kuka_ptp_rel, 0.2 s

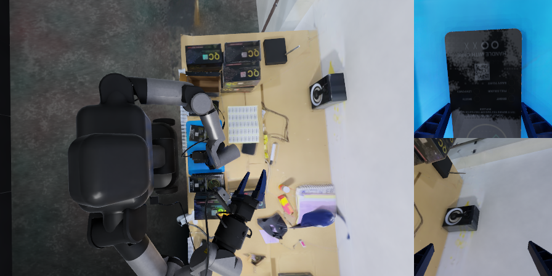R joints -27 -60 -5 -123 84 -53 -6, 438 -101 455, 50 82 -29, 33 13 93, 96. L joints -77 14 -88 -64 -91 -71 28, 281 -31 20, -25 1 -97, 6 100 0, 70. Camera 280 -13 1174, 0 7 -100, 100 -8 0

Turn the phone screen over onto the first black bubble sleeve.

R: PTP_REL {A1 -1.49, A2 1.34, A3 0.11, A4 1.71, A5 -3.20, A6 -1.67, A7 -7.88}
R: GRIP(95.9)
L: PTP_REL {A1 -0.32, A2 5.29, A3 3.36, A4 -5.06, A5 3.93, A6 -0.72, A7 -2.47}
L: GRIP(59.4)
